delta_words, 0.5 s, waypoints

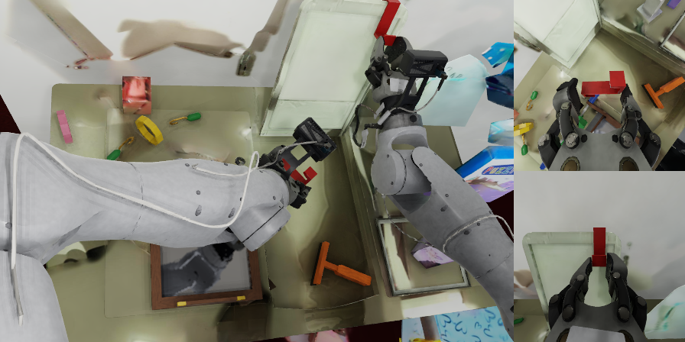R 392 585 523, -13 -16 98, 99 2 13, 25. L 252 740 309, 50 69 52, 70 4 -72, 71. Camera 866, 22 90 37, 97 -24 0

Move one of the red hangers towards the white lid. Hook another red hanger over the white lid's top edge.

R down 1 tipaway 0 close 25 L right 61 down 45 near 17 tipaway 4 ccw 4 tipright 5 close 41
